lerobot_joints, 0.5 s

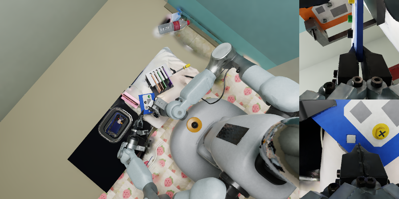R joints -10 71 -61 101 115 -7 70, 373 99 106, 34 22 -92, 14 -97 -18, 0. L joints 47 -50 14 -55 104 -22 -65, 414 139 93, 35 -93 -10, 33 23 -91, 5. Camera 347 147 1286, 7 -8 -99, -78 -63 0
{"right_j1.pos": -10.1, "right_j2.pos": 71.1, "right_j3.pos": -60.9, "right_j4.pos": 101.4, "right_j5.pos": 115.1, "right_j6.pos": -6.9, "right_j7.pos": 70.1, "right_grip.pos": 0, "left_j1.pos": 46.7, "left_j2.pos": -50.1, "left_j3.pos": 13.9, "left_j4.pos": -54.9, "left_j5.pos": 104.5, "left_j6.pos": -21.6, "left_j7.pos": -65.4, "left_grip.pos": 5}

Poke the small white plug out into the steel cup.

{"right_j1.pos": -10.7, "right_j2.pos": 72.5, "right_j3.pos": -60.3, "right_j4.pos": 99.6, "right_j5.pos": 115.8, "right_j6.pos": -6.1, "right_j7.pos": 70.1, "right_grip.pos": 0, "left_j1.pos": 46.6, "left_j2.pos": -50.0, "left_j3.pos": 13.9, "left_j4.pos": -54.7, "left_j5.pos": 104.4, "left_j6.pos": -21.8, "left_j7.pos": -65.2, "left_grip.pos": 0}
